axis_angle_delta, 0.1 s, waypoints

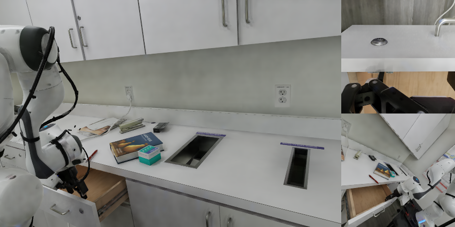R 352 261 -70, 15 1 -99, 3 100 1, 88. Camera -144 -560 506, 81 51 -28, 50 -86 -11

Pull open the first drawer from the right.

position: -0.9 -0.5 0.2; rotation: -0.95 0.09 0.31 1.2
